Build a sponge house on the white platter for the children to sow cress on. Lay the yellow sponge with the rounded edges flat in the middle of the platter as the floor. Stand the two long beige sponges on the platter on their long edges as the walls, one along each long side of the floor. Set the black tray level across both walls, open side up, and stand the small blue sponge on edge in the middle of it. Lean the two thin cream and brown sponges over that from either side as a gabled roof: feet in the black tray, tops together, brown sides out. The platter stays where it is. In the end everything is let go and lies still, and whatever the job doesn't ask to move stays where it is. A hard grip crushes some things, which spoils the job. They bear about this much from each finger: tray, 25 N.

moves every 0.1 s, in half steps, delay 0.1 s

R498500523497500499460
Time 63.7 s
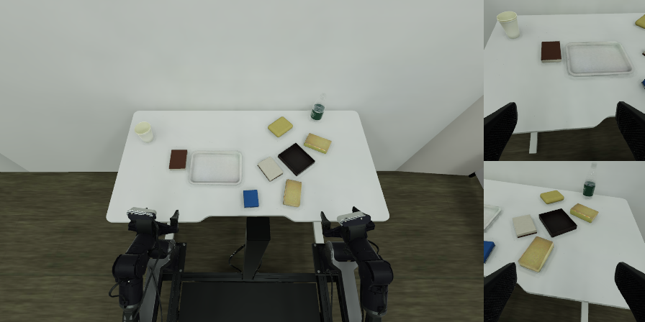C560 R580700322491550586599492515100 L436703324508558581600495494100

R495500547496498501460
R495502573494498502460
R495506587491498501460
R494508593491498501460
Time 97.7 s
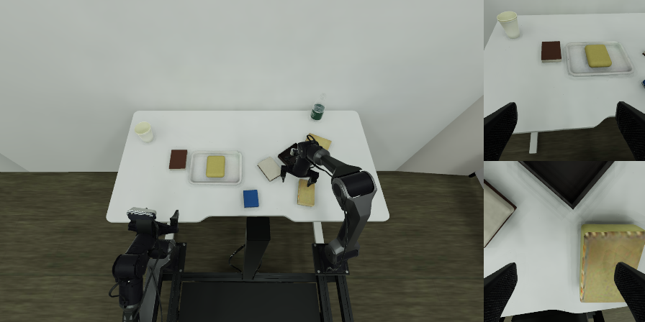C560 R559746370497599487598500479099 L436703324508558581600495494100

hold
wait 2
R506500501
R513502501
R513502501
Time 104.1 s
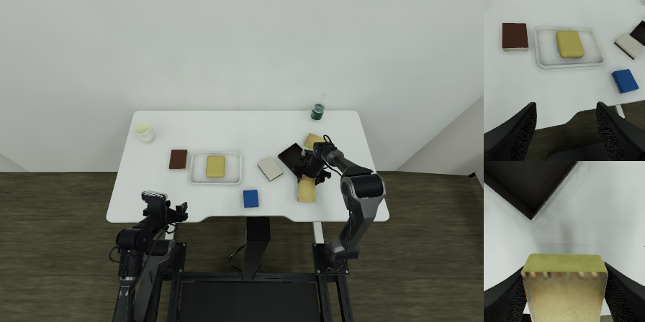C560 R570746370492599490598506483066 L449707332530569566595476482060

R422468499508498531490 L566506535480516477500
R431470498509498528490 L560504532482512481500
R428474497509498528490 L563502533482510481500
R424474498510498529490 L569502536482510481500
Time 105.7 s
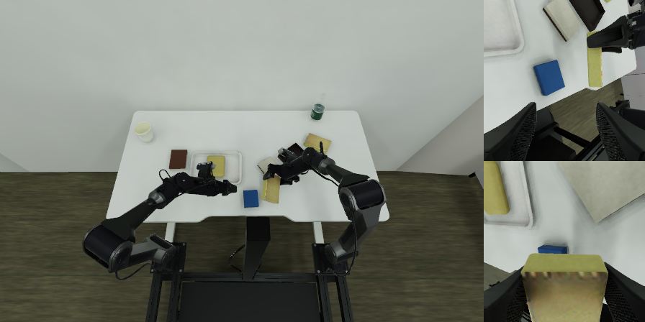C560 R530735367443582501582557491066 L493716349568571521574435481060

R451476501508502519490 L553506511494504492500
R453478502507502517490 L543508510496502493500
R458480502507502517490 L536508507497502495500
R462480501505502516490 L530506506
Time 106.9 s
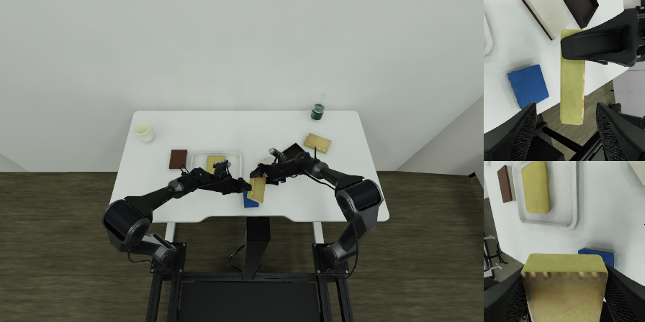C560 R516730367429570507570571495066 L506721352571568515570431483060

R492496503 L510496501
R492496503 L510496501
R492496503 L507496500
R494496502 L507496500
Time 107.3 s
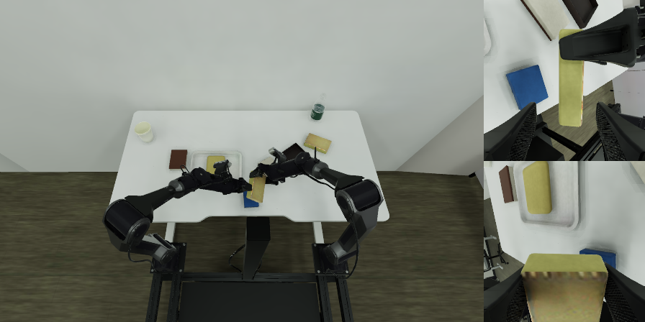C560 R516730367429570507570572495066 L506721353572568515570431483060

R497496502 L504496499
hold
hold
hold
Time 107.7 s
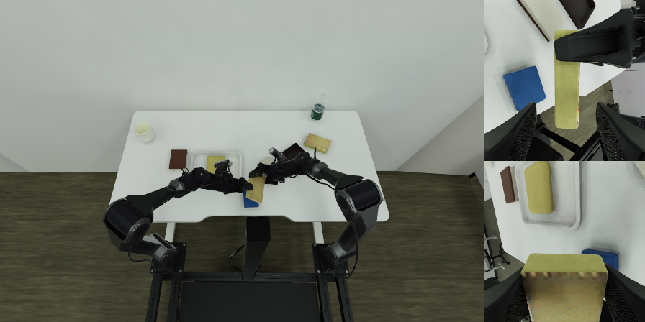C560 R516729367428569507569572495066 L507721353572568515569430482060

hold
L504504499
L509508499498502501500
L510510501
L509510503
L509510503
L509508503
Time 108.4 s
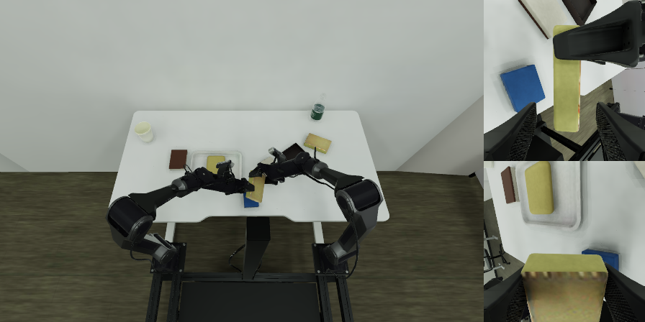C560 R516729367428569507569572495066 L509722352572568513569430482060

L509508503
L512508504
L511508505
L511510505
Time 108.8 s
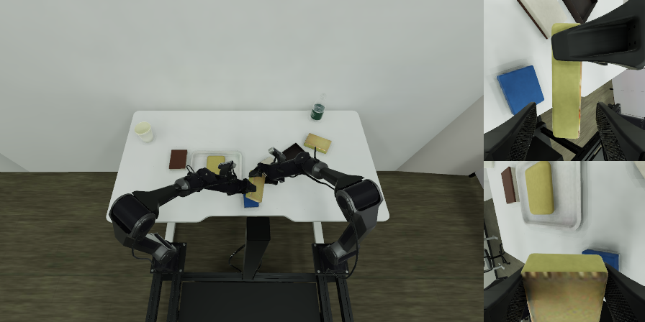C560 R516729367428569508569572495066 L511724353572568513569430482060

L511510505
L509508503
L509508503
L511510505
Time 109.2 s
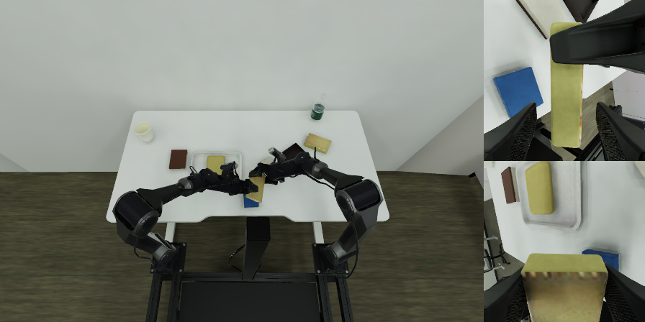C560 R516729367428569508569572495066 L512725353572568513569430482060

L509508503
L509510503
L512510504
L509508503
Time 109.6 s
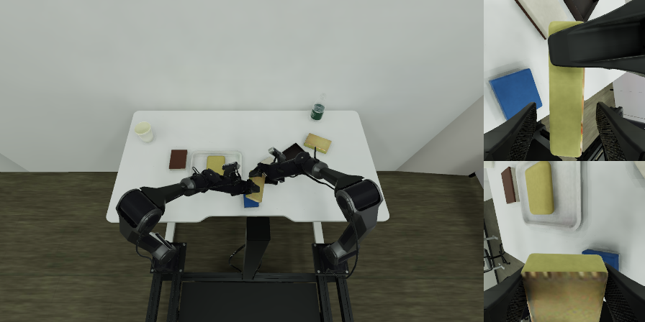C560 R516729367428569508569572495066 L514727353572568514569430482060

L505504504
hold
hold
hold
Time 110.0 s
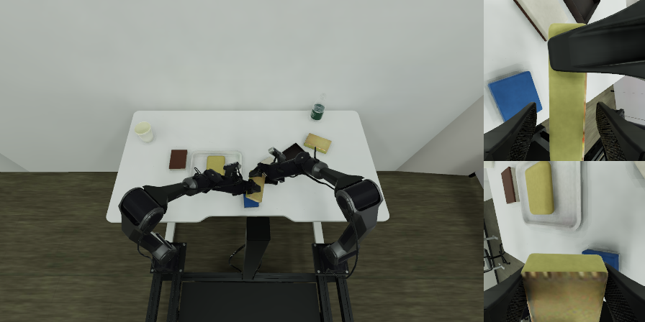C560 R516729367428569508569572495066 L515728354572568515570431482060

hold
L500500500501500502460
L500500500501500502460
L500500500500500500460
L499500498500500500473
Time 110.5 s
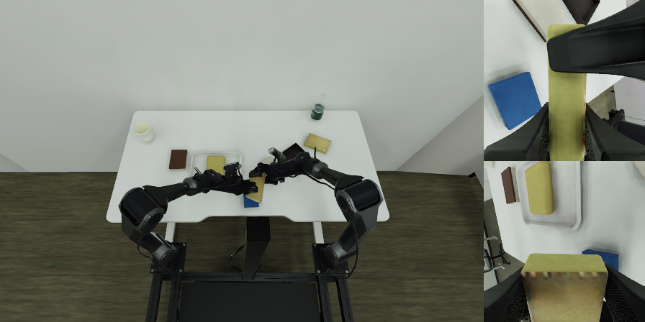C560 R516729367428569508569572495066 L515728354572568515570431482027

L499500498500500500474
L499500498500500500475
L499500498500500500475
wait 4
R500500500500500500535
R500500500500500500535
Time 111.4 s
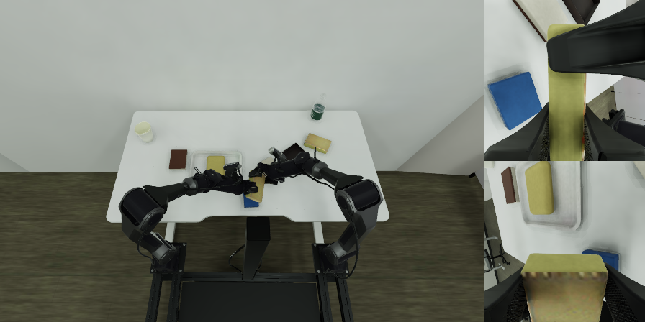C560 R516729367428569508569572495069 L515728354572568515570431482026

R499500498500500500528
R499500498500500500509
hold
hold
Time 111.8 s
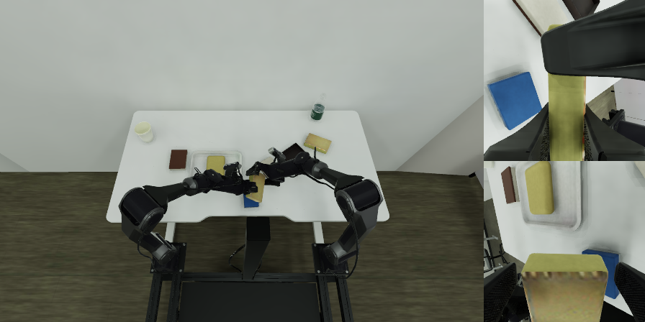C560 R515729367428569507569572495099 L515728354572568515570431482026

hold
R517484501 L492508503
R535468498 L484516505
R548460500503498498500 L479516512499498503490
R557458503505496497500 L476516518499498506490
R565474519512488492500 L475514528498498511490
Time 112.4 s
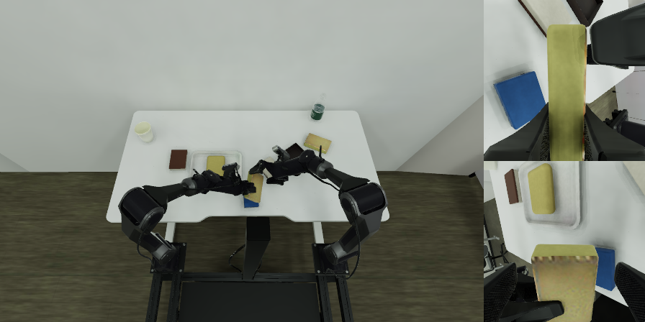C560 R520725367428569508569572495099 L513729355571569516570431482026

R574486532518482488500 L471514536497498517490
R564494532518482488500 L476510533496500515490
R565504536520480487500 L476506533496500515490
R567512540519478485500 L477506534496498515490
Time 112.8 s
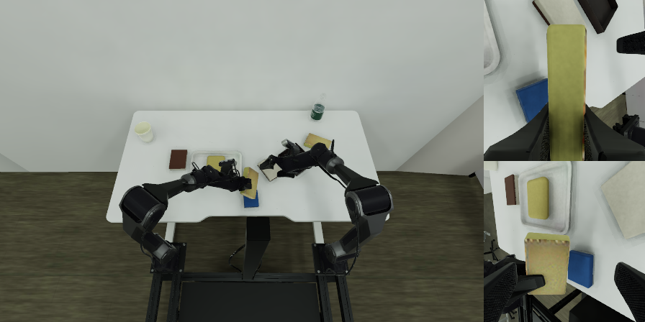C560 R530722372431571509572569506099 L509731360565574516576437483026

R565514541519478485500 L477506534496498515490
R569516543521476484500 L474506537497496517490
R573518545521474484500 L472506538498496518490
R568518541519476485500 L474506537498496518490
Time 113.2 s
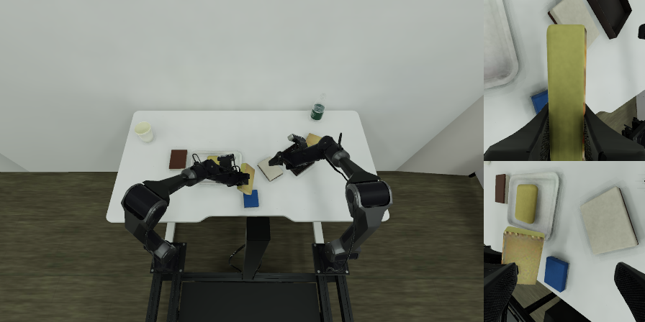C560 R540724380435575509575562521099 L505731365559579516581443485026

R569518543521476484500 L472506538497496521490
R570518545521476484500 L470506539497496521490
R568516541519478485500 L472506538497496521490
R571516542519478485500 L472504538497494521490
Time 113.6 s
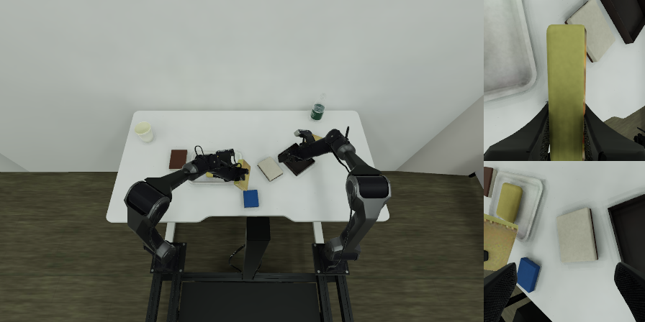C560 R550726388439579511576553537099 L502732370550585516586452487026

R572516544521476484500 L472504538497492521490
R568516541519478485500 L473504535497492521490
R571518542519476482500 L473504535497492521490
R572518544519476482500 L471504536498492523490
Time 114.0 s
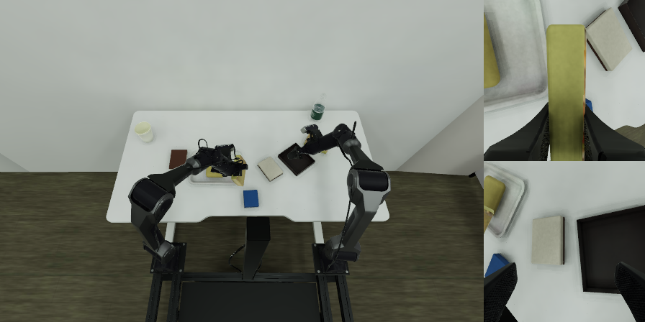C560 R561728395444582513574543551099 L499732374540590516591461489026

R570516540518478483500 L474504534499494520490
R571518542519478485500 L473502535500492522490
R574518542519476485500 L473502535500492522490
R570518540519478485500 L473502532500490522490
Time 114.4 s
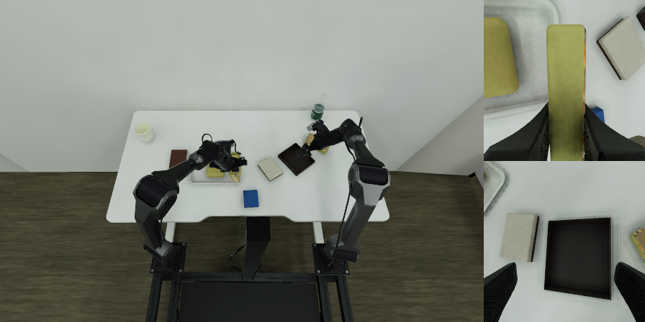C560 R571731403449584517571530564099 L495732379530594517595471492026

R571518539518476483500 L475504531500492522490
R574518542519476482500 L477506530500492522490
R569516539518478483500 L479504526500492522490
R571520539518478483500 L479506526500492522490
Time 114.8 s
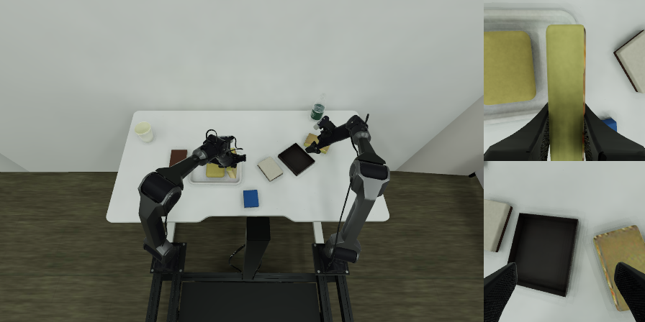C560 R582734411453586520564517575099 L492732384519597518598482497026

R571520539518476483500 L480506528500492522490
R568520537516478485500 L482506527502492521490
R559522531513480487500 L484508520502494518490
R550522525511484488500 L487510516502496513490
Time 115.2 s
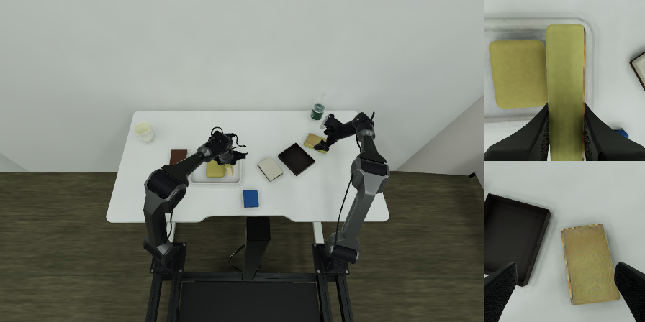C560 R592737418457587524555504583099 L489733387508598519600492500026

R541522518508486490500 L490510514501496512490
R536518515507488493500 L492510513501496509490
R526512507504492495500 L492506510500498507490
R518512502501494497500 L494508509
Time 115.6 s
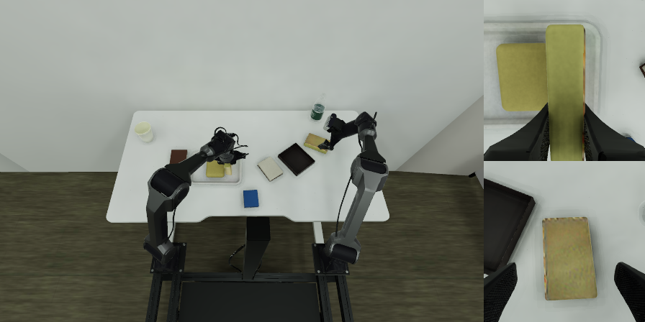C560 R597740422459587526549497587099 L488734389503598519600496501026

R513514501 L496512508
R510518501 L496514508
R510520501498496497500 L494516509501498504490
R511520502 L495518511
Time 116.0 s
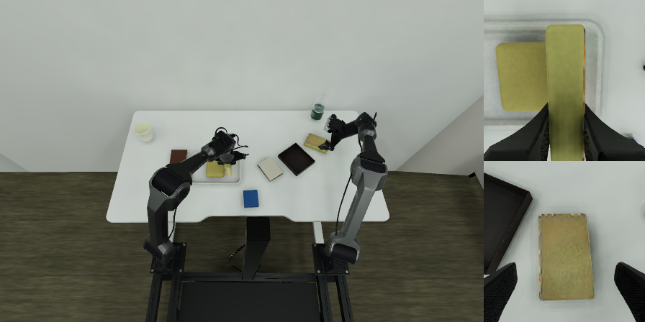C560 R598743423458587525547497588099 L488736389502598519600498502026

R511518502499496498500 L495520511
R509512499 L494516509
R508506497 L496510508
R509502496 L493508507
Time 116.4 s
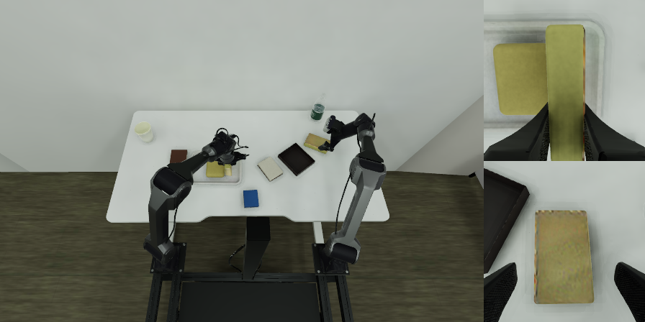C560 R598745424458588524546498589099 L488737389502598519600498502026

R509500496 L494508506
R508502497 L494506506
R506502498 L493508507
L494506506
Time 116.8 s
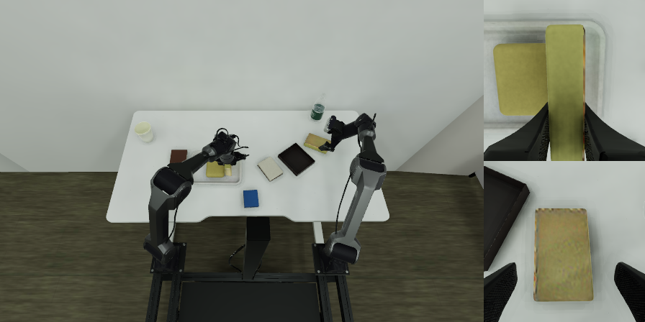C560 R599745423458588524546498589099 L488738389501598519600498502027

L496502505
L497500502
hold
hold
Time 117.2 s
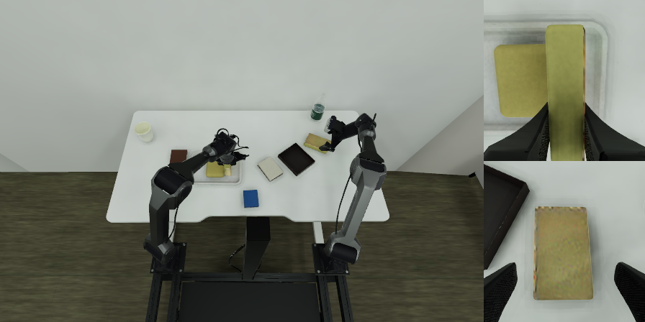C560 R599745423458588524545498589099 L488738390500598519600499502027

R499506498 L498504504
R498512497499498498500 L498510504503502501490
R499514496 L499510503
R498518497 L499512503
R494522499497498499500 L498514501
R496520501 L500514500
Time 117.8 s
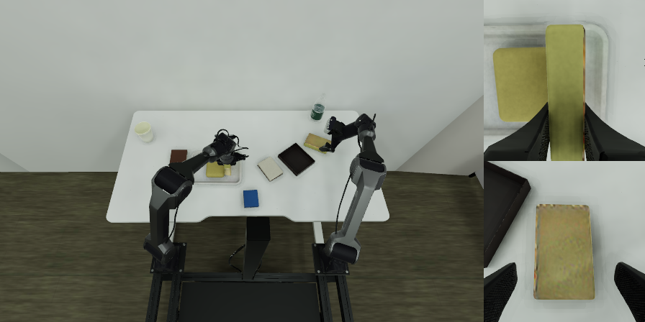C560 R599747423459588523544498590099 L487740391501598521600499501027

R494520502 L499514498
R496516505 L499516498
R497512507500500500500 L499514498
R494514506 L499514498
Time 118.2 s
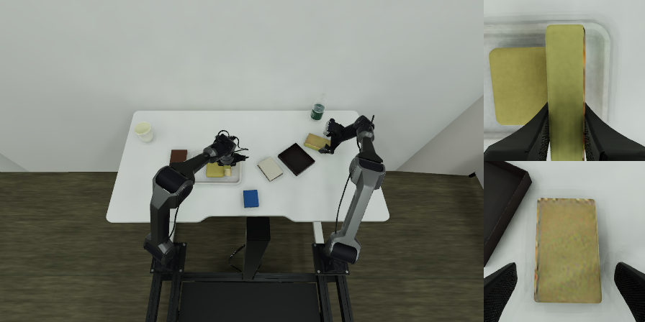C560 R599750422458588521544500590099 L487742391501598521600499501027

R493516507 L499514498
R493512507 L499514498
R493514507 L499514498
R491514508501500502500 L499516498
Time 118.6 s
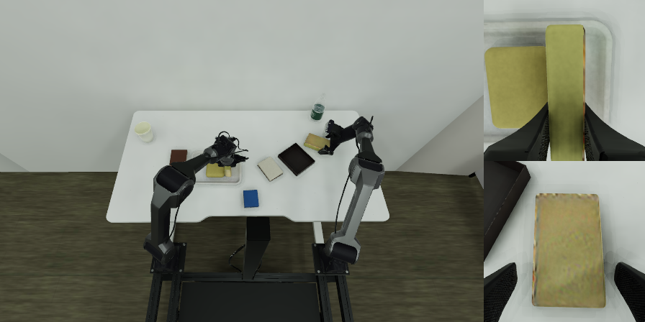C560 R599752422458589519544501590099 L488744391501598521600499501027

R491514508 L499514498
R488516508 L496514498
R488514510 L496514498
R488510510 L499512498
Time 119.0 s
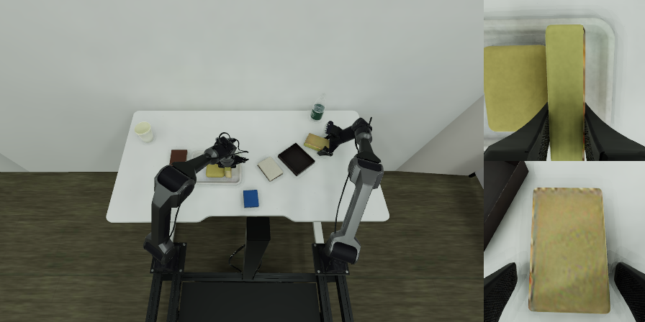C560 R599755422457589518543502590099 L488746391501598521600499501027

R489506509 L499510498
R489502509 L499506498
R490500507 L499504498
R490500507 L499504498
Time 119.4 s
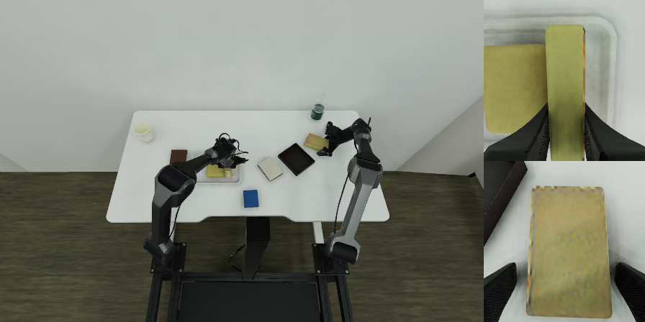C560 R599756422458589518543502590099 L487747391501598521600499501027

R490500507 L499504498
R492500506
R492500503
R496502501
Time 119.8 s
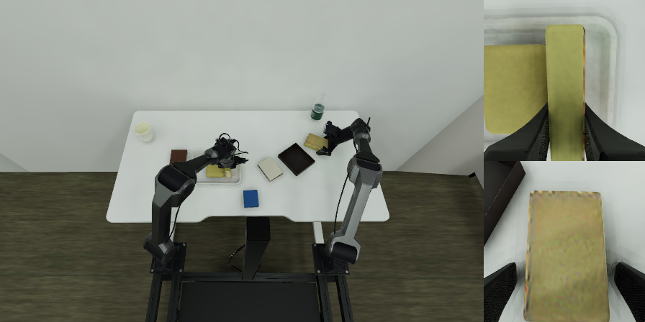C560 R598756423457588520543501590099 L487747391501598521600499501027

hold
hold
hold
R500500500498498501460 L499500498498500501533
